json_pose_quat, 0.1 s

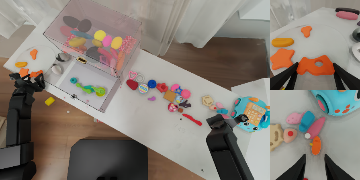R 343 -602 39, 25 -42 -87, -87 -50 0, 35. L 574 360 24, 91 10 -40, 11 -99 -1, 65. Camera 339 -188 686, 24 0 -97, 2 -100 1
{"right": {"position": [0.343, -0.602, 0.039], "rotation": [0.126, 0.837, -0.484, 0.221], "gripper": 0.035}, "left": {"position": [0.574, 0.360, 0.024], "rotation": [0.034, -0.834, -0.044, -0.549], "gripper": 0.065}}

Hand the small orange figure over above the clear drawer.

{"right": {"position": [0.344, -0.605, 0.034], "rotation": [0.130, 0.838, -0.482, 0.223], "gripper": 0.034}, "left": {"position": [0.574, 0.361, 0.024], "gripper": 0.059}}
